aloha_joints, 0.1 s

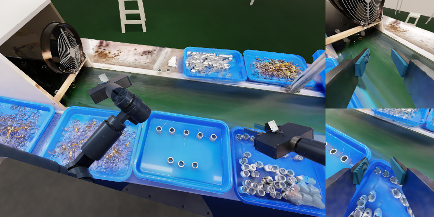R joints 132 -43 17 122 25 -54 -138, 497 -265 110, 56 43 -71, 61 -80 0, 43. L joints -92 -116 124 -95 78 93 -67, 559 406 121, 54 66 -53, 77 -63 0, 41. Torso joints 546. Base. Head 14 57. Camera 152 21 675, 52 12 -85, 25 -97 1
[-1.603, -2.025, 2.158, -1.665, 1.366, 1.619, -1.174, 0.45, 2.310, -0.748, 0.304, 2.137, 0.441, -0.935, -2.401, 0.47, 0.546, 0.000, 0.000, 0.000, 0.251, 1.000]

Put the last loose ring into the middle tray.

[-1.783, -2.025, 1.982, -1.460, 1.366, 1.690, -1.325, 0.45, 2.310, -0.748, 0.304, 2.137, 0.441, -0.935, -2.401, 0.47, 0.546, 0.000, 0.000, 0.000, 0.251, 1.000]
